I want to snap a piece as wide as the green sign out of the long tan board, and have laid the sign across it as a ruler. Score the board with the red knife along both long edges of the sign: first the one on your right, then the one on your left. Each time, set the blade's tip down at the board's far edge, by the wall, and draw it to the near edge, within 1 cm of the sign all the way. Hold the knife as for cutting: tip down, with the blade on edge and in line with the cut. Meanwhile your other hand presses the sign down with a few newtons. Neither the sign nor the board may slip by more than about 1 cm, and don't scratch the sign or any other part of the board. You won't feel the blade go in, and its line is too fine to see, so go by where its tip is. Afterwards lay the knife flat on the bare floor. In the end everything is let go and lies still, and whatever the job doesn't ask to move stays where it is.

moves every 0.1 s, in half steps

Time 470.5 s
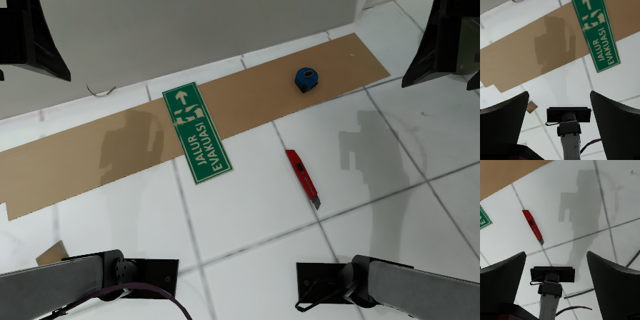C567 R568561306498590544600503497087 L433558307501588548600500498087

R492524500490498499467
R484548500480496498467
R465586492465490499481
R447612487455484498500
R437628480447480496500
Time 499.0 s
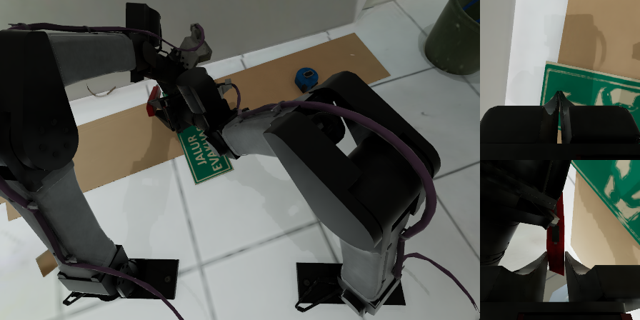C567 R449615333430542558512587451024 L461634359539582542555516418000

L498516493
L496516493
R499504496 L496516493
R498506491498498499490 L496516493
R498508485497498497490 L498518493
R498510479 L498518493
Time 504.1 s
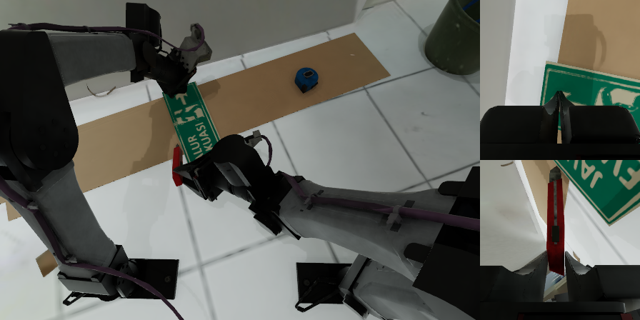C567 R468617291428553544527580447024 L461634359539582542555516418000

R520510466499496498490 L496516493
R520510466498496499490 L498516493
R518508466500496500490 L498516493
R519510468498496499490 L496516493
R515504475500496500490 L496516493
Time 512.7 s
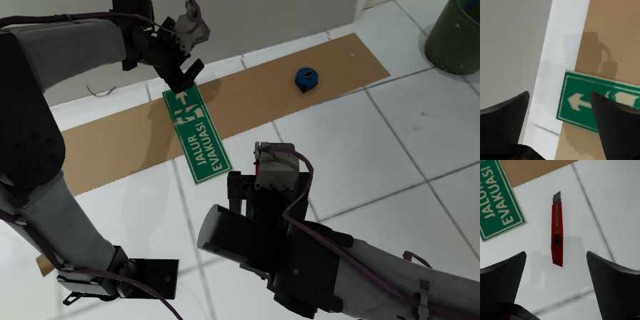C567 R513615283502558581600500497086 L462621365540575552555526420086

hold
hold
hold
hold
hold
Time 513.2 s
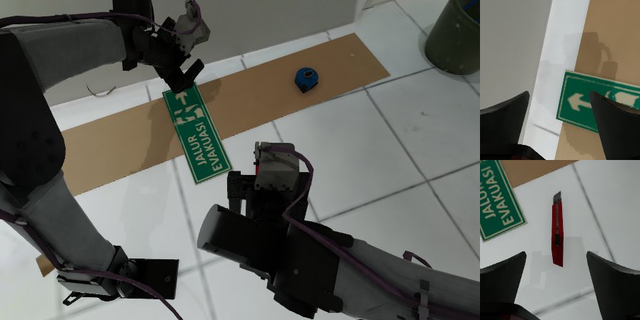C567 R513615284502558581600500497086 L462621365540575552555526420086

done
